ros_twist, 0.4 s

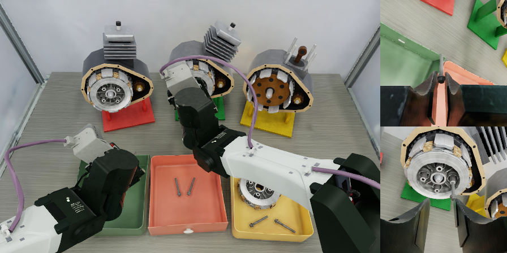R 488 -11 198, 98 8 -19, 16 -90 42, 32. L 326 146 140, 89 10 -45, 34 -80 50, 9. Camera 4 0 709, 60 1 -80, 2 -100 0

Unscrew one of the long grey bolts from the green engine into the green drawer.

right_twist: {linear: {x: 0.000, y: -0.001, z: -0.001}, angular: {x: 0.00, y: 0.00, z: 0.00}}
right_gripper: {position: 0.032}
left_twist: {linear: {x: -0.039, y: 0.061, z: -0.062}, angular: {x: 0.58, y: 0.24, z: -0.22}}
left_gripper: {position: 0.000}
